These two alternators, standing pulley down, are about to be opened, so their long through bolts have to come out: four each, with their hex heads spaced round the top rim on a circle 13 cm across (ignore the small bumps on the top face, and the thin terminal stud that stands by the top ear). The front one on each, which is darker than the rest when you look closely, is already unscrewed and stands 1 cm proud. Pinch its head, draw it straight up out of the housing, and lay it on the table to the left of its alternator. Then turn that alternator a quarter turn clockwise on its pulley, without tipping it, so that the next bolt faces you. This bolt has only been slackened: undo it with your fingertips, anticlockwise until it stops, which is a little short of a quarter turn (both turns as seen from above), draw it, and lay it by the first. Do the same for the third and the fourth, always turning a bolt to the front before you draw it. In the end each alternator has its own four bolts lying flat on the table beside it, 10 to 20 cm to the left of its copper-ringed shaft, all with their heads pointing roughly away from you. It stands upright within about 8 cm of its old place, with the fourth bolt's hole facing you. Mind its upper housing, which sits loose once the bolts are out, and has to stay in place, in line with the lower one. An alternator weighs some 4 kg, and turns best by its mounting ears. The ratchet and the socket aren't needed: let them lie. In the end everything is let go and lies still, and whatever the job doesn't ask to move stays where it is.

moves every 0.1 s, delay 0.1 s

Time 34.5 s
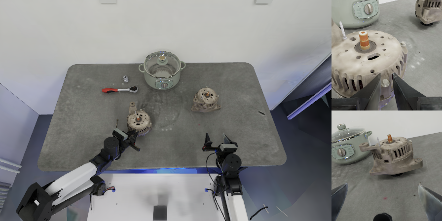C560 R570707339487517598597525508088 L472716345552536577583499444014

L498504500
L498504500
L498504500
L498504500
L498504500
L498504500
L498504500
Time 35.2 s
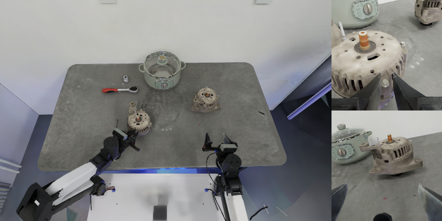C560 R570707339487517598597525508088 L472716346553536577583499444014

L498504500
L498504500
L498504499
L498504499
L498504500
L498504500
L497504501
L497504501499499501485
L497504501499499501485
L498504500499499501493
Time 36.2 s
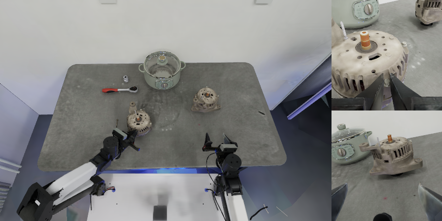C560 R570707339487517598597525508088 L471716346552536577583499444007

L498504500499499501493
L498503500499499501493
L498503500499493501493
L498504500499488501493
L496504501499481501493
L496504501498478500493
L495504501498476500493
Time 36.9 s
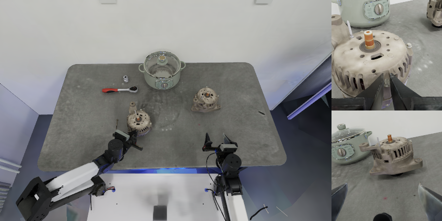C560 R570707339487517598597525508088 L472716346537536586592501460007

L495504500498476500493
L495504499498476499493
L495504499498476499493
L496504499499476499493
L496504499499476499493
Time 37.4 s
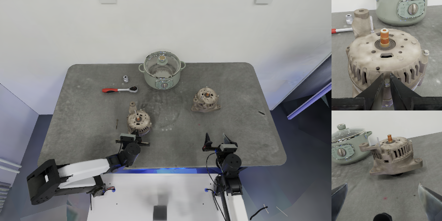C560 R570707339487517598597525508088 L471716347503537593600501496007

L496504498499478499493
L497504498499480499493
L497504498499483499493
L498504498498484498493
L498504499498485497493
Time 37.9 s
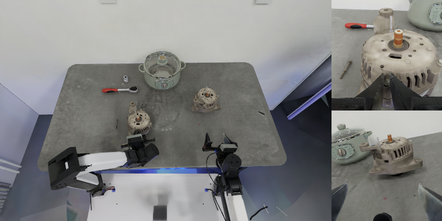C560 R570707339487517598597525508088 L471716346474535590596503527007

L498504499499486497493
L498504499499486497493
L498504499499485497493
L497505498499485497493
L497505498499484496493
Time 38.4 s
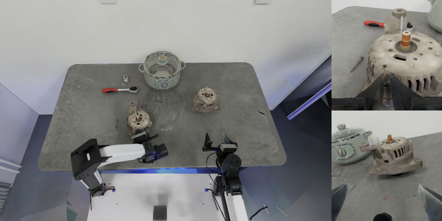C560 R570707339487517598597525508088 L471716347456535583589503546007

L497504498499482496493
L497505498499481496493
L496505498499481496493
L496505498500483496493
L497503498500489497493
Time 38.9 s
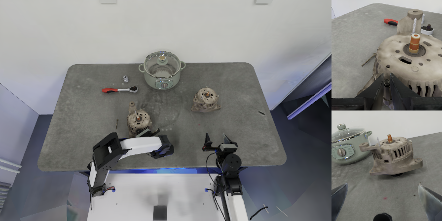C560 R570707339487517598597525508088 L471715347438536570576502565007

L498500498500495497493
L498494498
L499489498499500499493
L499481499499503501493
L499477499500505502493
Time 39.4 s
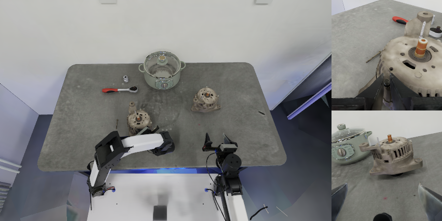C560 R570707339487517598597525508088 L470713346437539567573498569007

L500473499500506502493
L500472499499506503493
L499471500499506503493
L499472500500506503493
L499482499500505503493
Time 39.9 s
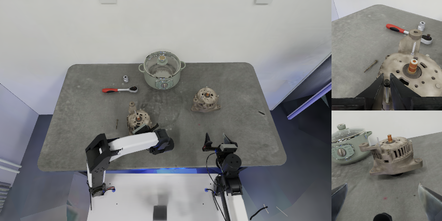C560 R570707339487517598597525508088 L470701347442539572577498563007

L500491499500503503493
L500497499499501503493
L500497499
L499498499
L499498499
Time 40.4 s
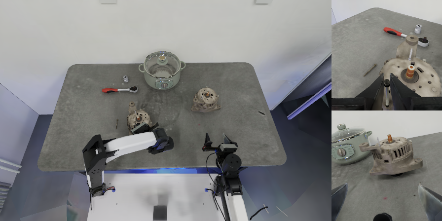C560 R570707339487517598597525508088 L470700347443538573579499562007

L499498499
L499498499
L499498499
L499498499
hold
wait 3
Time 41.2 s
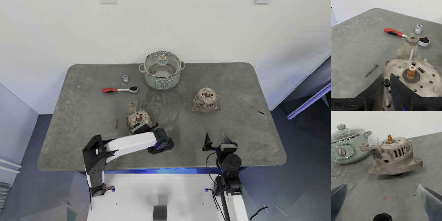C560 R570707339487517598597525508088 L470699346443538573579500562007

hold
L499497497497503499493
L498494494494505498493
L490496494489508495493
L482501495485511495493
L475509500484513493493
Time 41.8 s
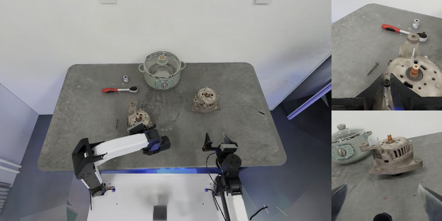C560 R570707339487517598597525508088 L466697344452548573584503554007

L472515505484515494493
L486512505489511496493
L489512508491511496493
L482518511490511494493
L481515512491510493493
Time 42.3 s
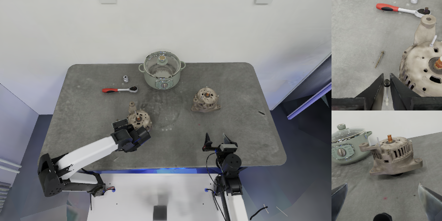C560 R570707339487517598597525508088 L452703346466565568592506540007

L485516514492512494493
L483519516491513494493
L483517517492512493493
L485518519493513493493
L485520520493513492493
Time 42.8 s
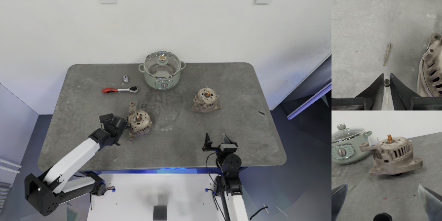C560 R570707339487517598597525508088 L441713351481578560597504526007

L486519521494513492493
L488519523494513492493
L489520525494514492493
L490518524495513493493
L493517527495513493493
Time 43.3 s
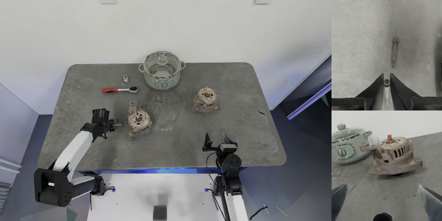C560 R570707339487517598597525508088 L431726359497588547599498511007

L495520530494513492493
L498517527496511492493
L502516525497510493493
L505514526498508494493
L505511521499506495493
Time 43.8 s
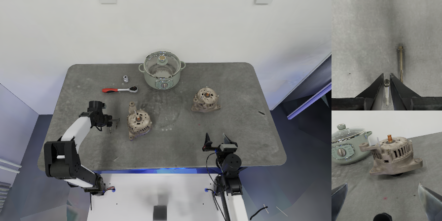C560 R570707339487517598597525508088 L428736368510593535599490498007

L505509517502504496493
L505511514503502497493
L505511513503501498493
L505510510
L505509508
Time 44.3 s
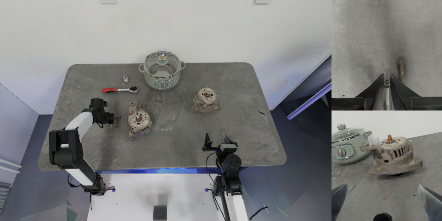C560 R570707339487517598597525508088 L429740373513593534599488495007

L505509507
L505509506
L504507506
L504507505
L504508504
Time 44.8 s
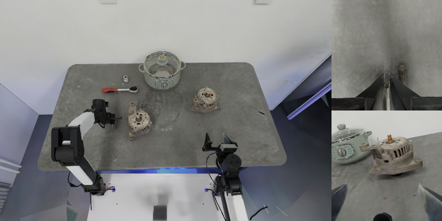C560 R570707339487517598597525508088 L430744374513593535599488494007

L504506504
L503503503
L503500504502500498513
L503500504502500498513
L502500504501500499510
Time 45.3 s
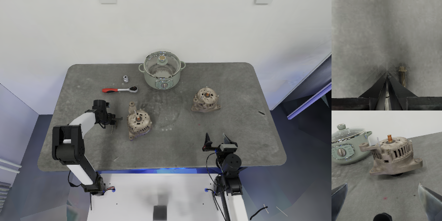C560 R570707339487517598597525508088 L431745374515593535599487493011

L501500503
L500501503
L501501502
L501501502
L500501503
L501501503
L501501502
L501501502
L500501503
L501501502
L501501502
L500501503
L500501503
L501501502
L501500502
L501501502
L501501502
L500494501
L500488499
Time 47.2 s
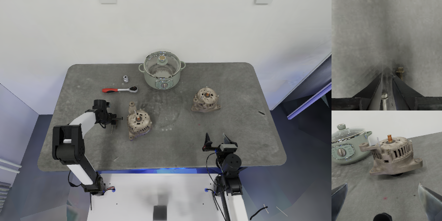C560 R570707339487517598597525508088 L431745374514593534599488493012

L505474490504500500500
L511463482507501501500
L517468476507501501500
L519479474506500500500
L520485474505500500500
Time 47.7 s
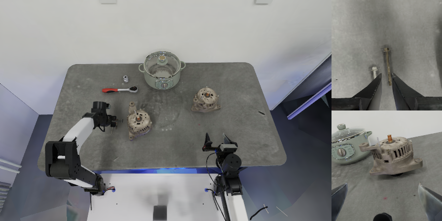C560 R570707339487517598597525508088 L435733364511591539599492491012

L522485476506499500496
L523485476506499500500
L523486476506499500500
L525488477506499500500
L527490477506498500500
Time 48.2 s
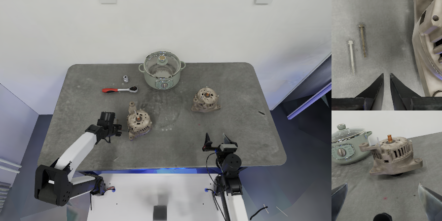C560 R570707339487517598597525508088 L446727350509589545599496489007

L527490478506498500500
L529492479506498500492
L531494481506498500492
L532495482506498500500
L530503491507498499500
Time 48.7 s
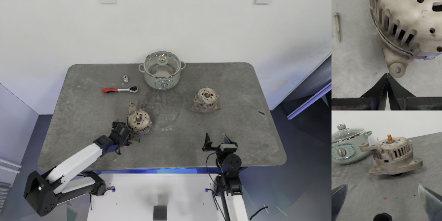C560 R570707339487517598597525508088 L460725338506586551599501487000

L528510499507498498500
L525511504508498497500
L523507505507499496500
L515501506505499496500
L508502508504499496500
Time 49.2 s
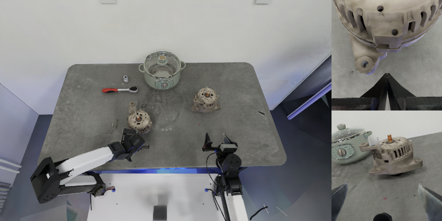C560 R570707339487517598597525508088 L469731337504582557599504487000

L504504510503500496500
L504505511503500496500
L505503509503501496500
L506503508502501496500
L505503508502501496500
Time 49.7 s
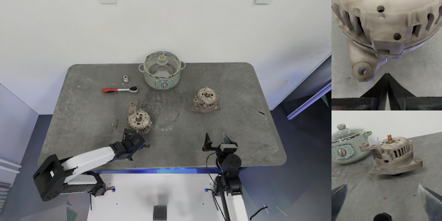C560 R570707339487517598597525508088 L468734340505581559599503488000

L505503508502501496500
L505502507502501497500
L506500506502501497500
L506498504502501497500
L505497503501501496500
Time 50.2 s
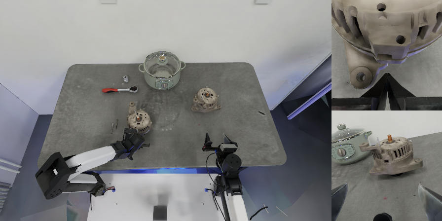C560 R570707339487517598597525508088 L468736342505580560599503487000

L505497503501500497500
L505497503501500497500
L505497503501500497500
L505497503502500497500
L505497503502500497500
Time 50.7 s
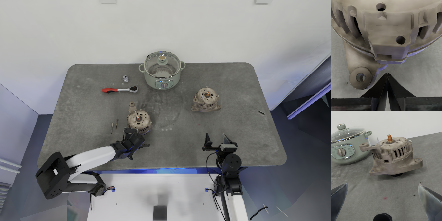C560 R570707339487517598597525508088 L468736342505580559599503487000

L505496503502500497500
L504496503501500497500
L504497503501500497500
L504497503501500497500
L505497502501500497500
L505497502501500497500
L502496504501500497500
L499495506501500497500
L493495508503502496500
L488497509504504496500
L483497513507505496500
L476496517509503498500
